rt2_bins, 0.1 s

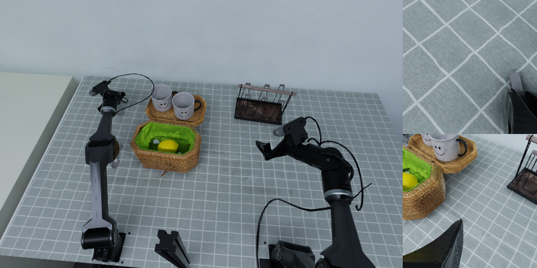R 321 -223 271, 67 46 -58, 56 -83 0, 99. L 624 479 21, 48 39 -79, 72 -69 10, 9. Camera -96 -22 911, 54 4 -84, 8 -100 1

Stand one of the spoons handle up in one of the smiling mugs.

0 128 128 128 128 128 128 0 128 127 130 128 128 128 255
